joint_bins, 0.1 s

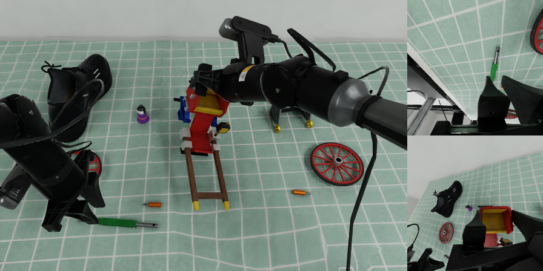R joints 33 114 -95 6 21 28, 483 28 153, 64 45 -62, 19 -88 -44, 72. L joints -1 95 -55 -21 61 -72, 265 239 61, -12 -29 -95, 99 -14 -8, 24. Camera 12 52 577, 63 -1 -77, -1 -100 1

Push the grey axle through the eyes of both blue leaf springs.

128 128 128 128 128 128 81 124 127 128 131 126 122 62
